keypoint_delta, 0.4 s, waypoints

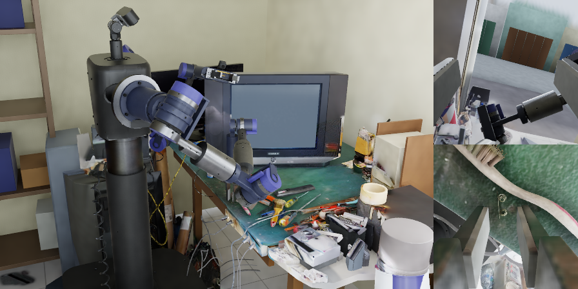R 60 853 1697, 0 100 0, 88 0 -48, 19. L 44 351 1702, 37 -14 -92, -91 -26 -33, 64. Camera 876, 0 34 94, 100 0 0

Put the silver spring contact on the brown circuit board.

R497496497507500500497499503 L499497499504501501496499498
